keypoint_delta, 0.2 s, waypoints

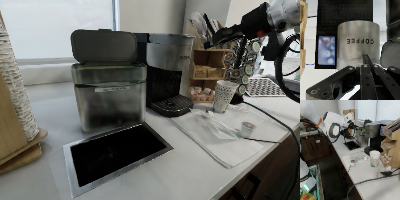R 188 21 503, -58 44 68, -76 0 -65, 0. Camera 319, 2 41 91, 100 -5 0

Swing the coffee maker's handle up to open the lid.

R491500510
